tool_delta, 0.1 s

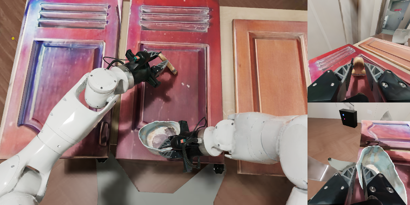R 33 875 115, -70 71 -6, -7 1 100, 8. L 25 833 403, 70 44 57, 64 -2 -77, 27. Camera 1001, 0 96 29, 100 0 0

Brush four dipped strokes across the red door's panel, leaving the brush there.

R500500500500500500496 L503508510501499499473
